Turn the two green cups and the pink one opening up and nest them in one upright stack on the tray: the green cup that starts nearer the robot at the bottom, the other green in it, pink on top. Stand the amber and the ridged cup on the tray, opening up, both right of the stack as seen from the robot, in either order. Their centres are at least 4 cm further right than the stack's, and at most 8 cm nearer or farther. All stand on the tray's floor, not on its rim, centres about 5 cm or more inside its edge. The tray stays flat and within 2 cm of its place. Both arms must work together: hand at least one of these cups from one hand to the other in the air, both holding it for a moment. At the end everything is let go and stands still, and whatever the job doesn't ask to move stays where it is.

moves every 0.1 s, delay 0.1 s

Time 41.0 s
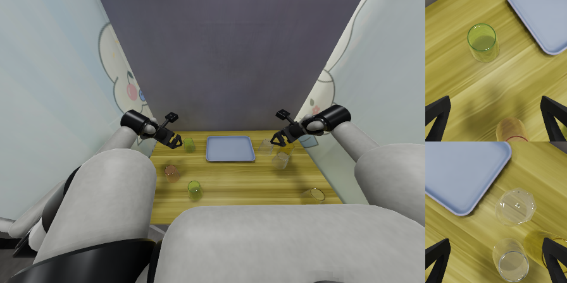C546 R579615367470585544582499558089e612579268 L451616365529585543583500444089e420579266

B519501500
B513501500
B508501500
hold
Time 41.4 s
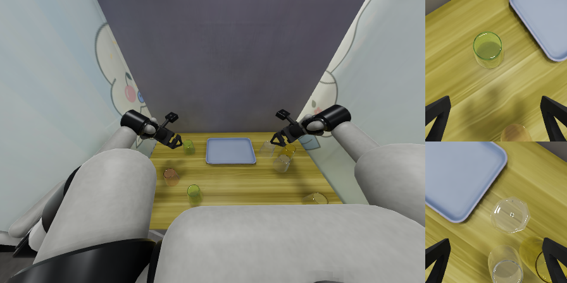C547 R577614361471585544583499556089e609578261 L449615361530585543582500443089e416578262

hold
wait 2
R500507508497494498500
R500514515495489496500
R505516521494484493500
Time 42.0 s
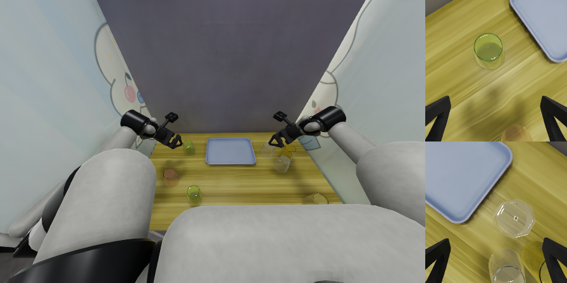C547 R575619361468587539579502561089e609575264 L449615361530585543582500443089e416578262

R507513528495481492500
R506513522497486494500
R503511518500493497500
R496511509500496500500
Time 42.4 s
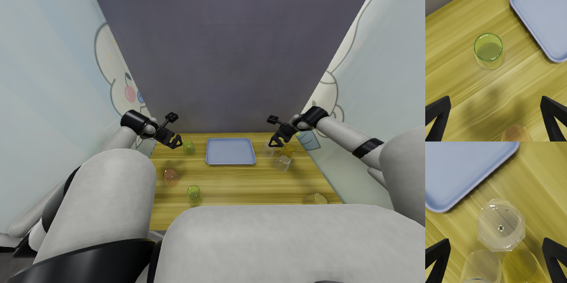C547 R578628369470592526565500576089e608565274 L449615361530585543582500443089e416578262

R497513502
R498505500
hold
hold
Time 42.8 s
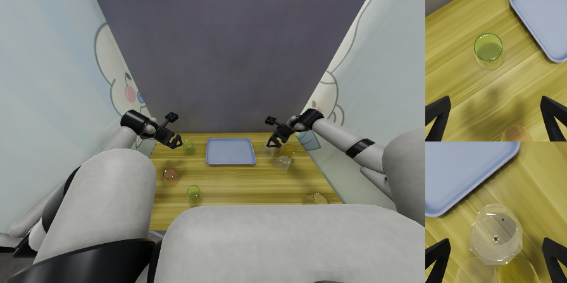C547 R578631371469592525564500577089e606567276 L449615361530585543582500443089e416578262

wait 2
R499506500500498499500
R497512501500497498500
R498518501
R497518502
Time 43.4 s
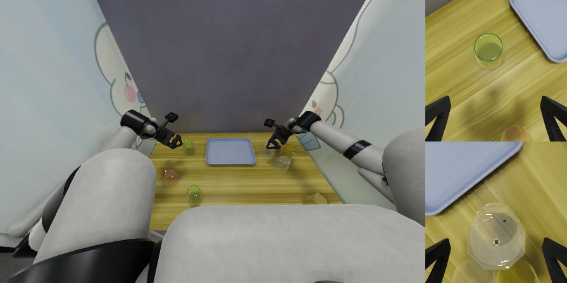C547 R577635371470592524562499579089e605568276 L449615361530585543582500443089e416578262

R499519501
R499520499
R499515500 Le496492500
R499510500 Le495491500
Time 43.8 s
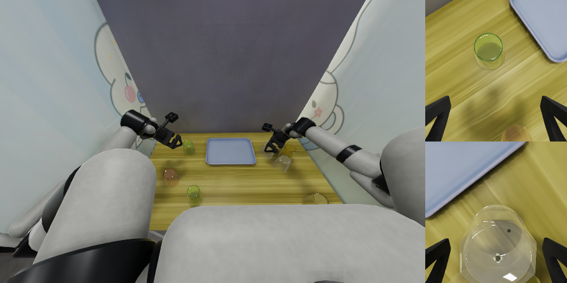C547 R577642371470592524561500579089e603571277 L449615361530585543582500443089e416578262

R499504501
L499498501
R501500501501500500460
R501500501501500500460
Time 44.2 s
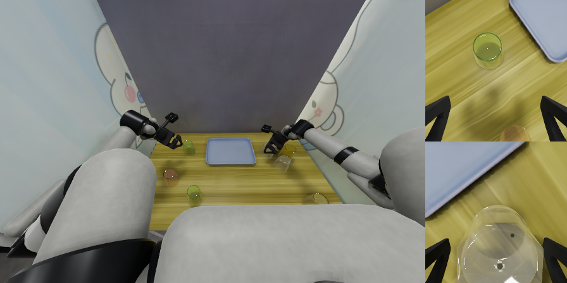C547 R577644371470592524561500579082e602572277 L449615360530585543582499443089e415577262

R501500500500500500460
R501499500500500500460
R501499501500500500460
R501499500500500500460
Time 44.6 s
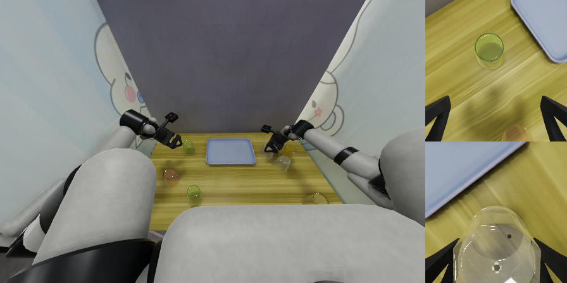C547 R576644371469592524561499579066e602572276 L449615361530585543582500443089e415577262

R501486500 L509497503500500491500
R500473500 L517493507499501483500
R492461501499501505490 L526489511499502475500
R486453503499502509490 L532488512498502471500
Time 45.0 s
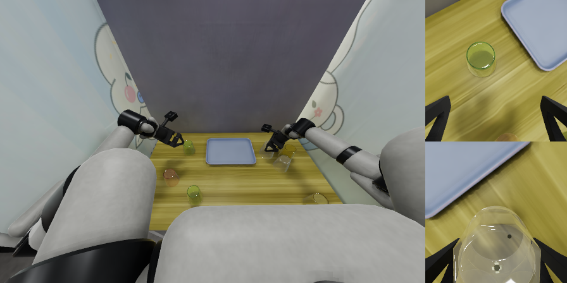C547 R575640370469592523561501579066e604571276 L453614362543580542581487442089e417578263

R474459506498503518490 L534485513499502469500
R464469505497504526490 L534484513499502469500
R458477503495504530490 L533485513498502469500
R455482500494503530490 L533484513499502469500
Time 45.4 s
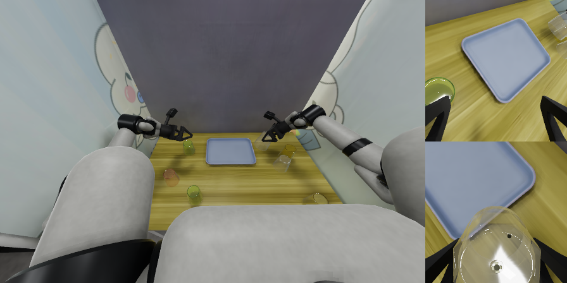C547 R566624373446581524562519576066e604570277 L466610367573556538566453442089e423585266

R456482501494504530490 L534483513499502469500
R456478503495504530490 L534484513498502468500
R455477503495504530490 L534484513499502468500
R455477502494504530490 L535483512499503469500
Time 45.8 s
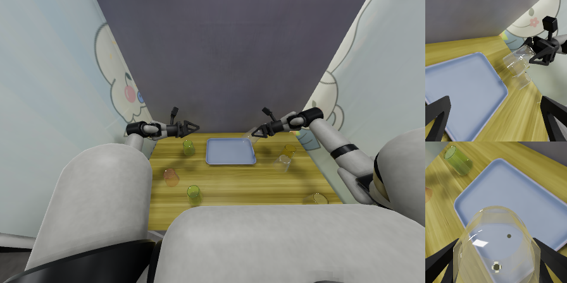C547 R549617374420555523553548570066e597579278 L478605373591521536539428443089e432590272

R456476502495504530490 L532484510499503472500
R457476503495504530490 L528484510499502474500
R458477503495504531490 L521487508500501480500
R458476504495504531490 L516491505500502486500
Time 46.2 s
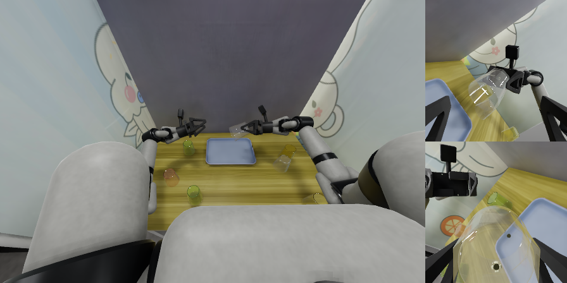C547 R533608375405519526531570564066e587589279 L489600377593487534509418444089e442594276

R462477503496504528490 L508493502501501492500
R465478503496503525490 L503494501501500497500
R475482503497502519490 L501495500
R483486502498502514490 L501496500
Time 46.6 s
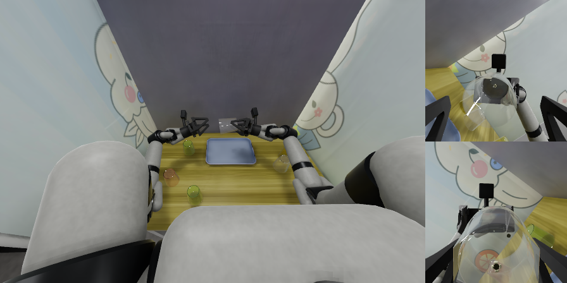C547 R518601377406487530507581558066e574597278 L492599378592479533501417444089e445595278

R493490502499501507490 L501497499
R498493501500501503490 L501498499
R501494501 L501497499
R500493500
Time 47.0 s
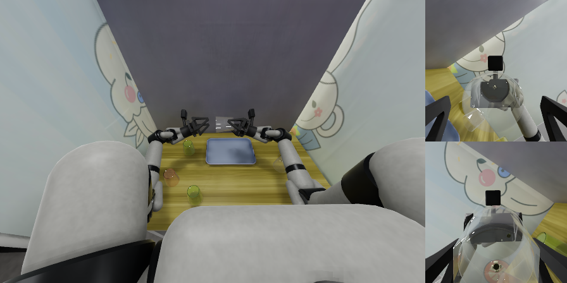C547 R515600377407480532502583556066e570599278 L492599378592478533501418443089e445595278

R500493500
R500492500
R500494501
R500496501
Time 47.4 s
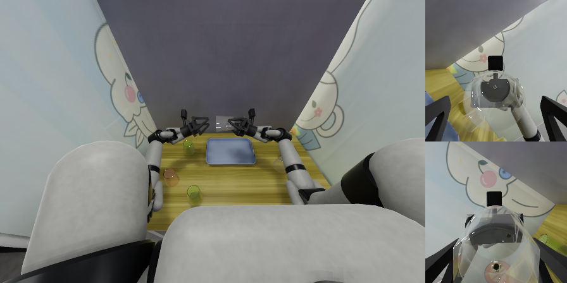C547 R515599377408479532501583556066e569599278 L492598378592478533501418443089e446595278

hold
hold
L509501499
L519502497
L522503497
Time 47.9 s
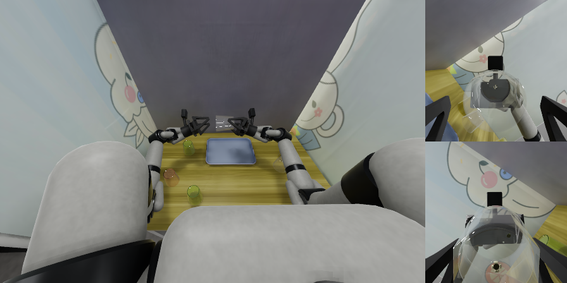C547 R515599377408479532501583556066e569599278 L494598378592478533501418443089e446595278

L521504497
L517502499
L515500500
L513500501500500500500
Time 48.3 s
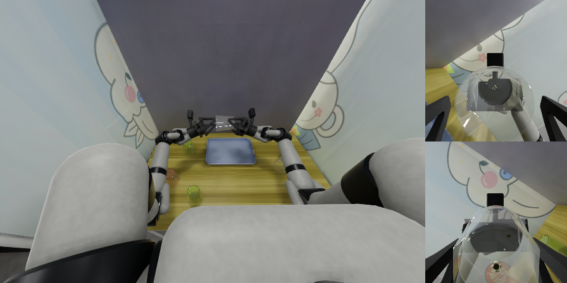C547 R515599377408479532501583556066e569599278 L501599377592478532500417444089e450598277

L511501501
L508502501
L505502501
L503502501
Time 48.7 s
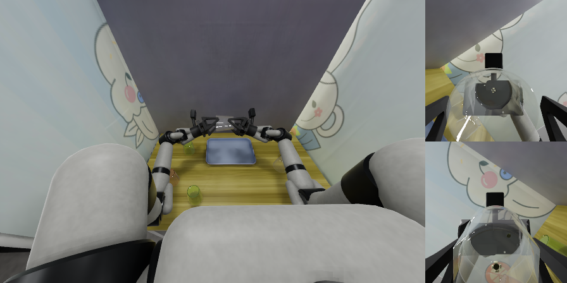C547 R515599377408479532501583556066e569599278 L504598377592477532499417444089e452598277

L502501501
L501501500500500500460
L501501500500500501460
L502501500500500500460
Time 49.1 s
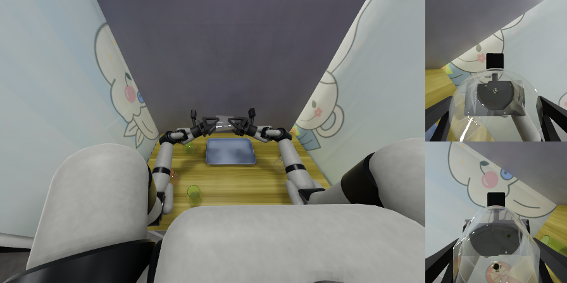C547 R515599377408478532500583556066e569599278 L505598377592477533499417444081e452598277

L502501500500500500460
L501499499500500500460
R500500500500500500517 L501499499
R500501499500500500517
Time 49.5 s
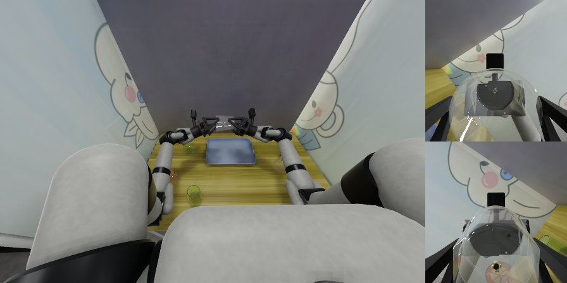C547 R516599377408478532500583556066e569599278 L505598377592477533499417444081e452598277

R500500500500500500516
L498498501
L498497502
L499498501
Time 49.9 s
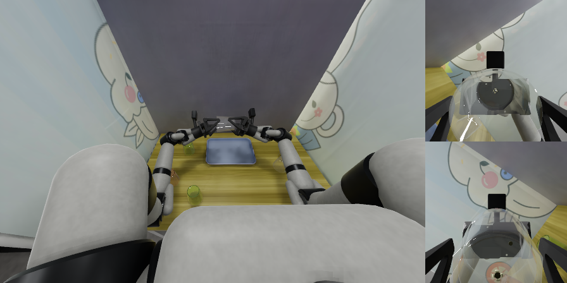C547 R516599377408478532500583556082e570599278 L506599376592477532499417444081e452598277

hold
R514500500 L491500500502502503490
R528500500 L484501499503503506490
R543503498503497493507 L497508497508507514490
R548503495507493488507 L516515495512512521490
R547506494512489480500 L527516493513514523490
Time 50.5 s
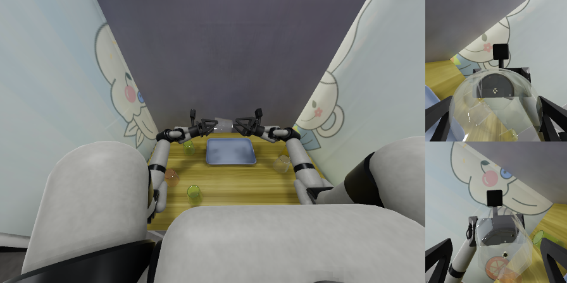C547 R527600376406481529501581559087e577595278 L504603375596489525507422438081e447595279

R544508492514486476500 L523513495514513522490
R544508491514485474500 L522514495514513523490
R546507492515485474500 L522516495513513523490
R546507491515485474500 L523515495513513522490
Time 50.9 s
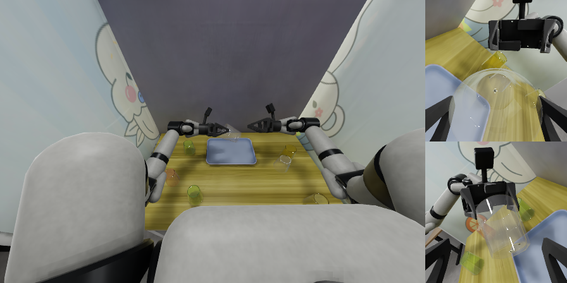C547 R545603373401508509512565575088e592581282 L516611372598519506517439422081e445587286

R545508490515486475500 L523515495513513522490
R546509491515486475500e521463501 L523515495513513523490
R546511490514485475500e519462500 L524514497514513523490
R548509491514486474500 L525513498514513523490
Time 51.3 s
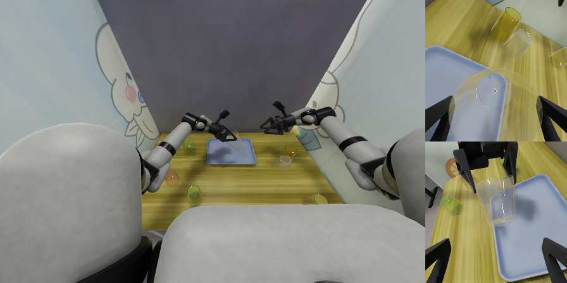C547 R561608369409542494513541590088e600569283 L526620369586551495518460410081e447580292

R548508493515486474500 L525513498514513522490
R551517490514485475500 L525513497514513522490
R553524487513485476500e511480493 L525514497513513523490
R557529486513486475500e512480491 L523512498512512521490
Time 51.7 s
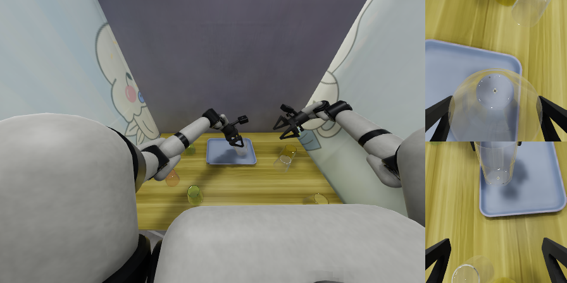C547 R581614366432572490502516599088e605561281 L536628367563577492509483402081e455572299

R559528489514487474500 L522509499511510518490
R545524493511491482500 L515506500508507514490
R530526493506494489500 L510505500506505510490
R516527494502498494500 L503502502503502505490
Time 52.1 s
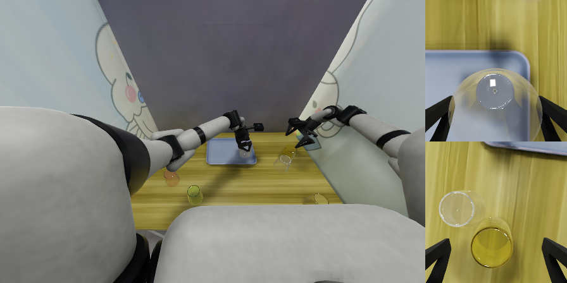C547 R600624362458591495488500599088e608556279 L544632365543590496497498400081e465567303

R503521498e494502506
R498510501e495498506 L497500502
R500502500 L497499501
R500496503 L497499501
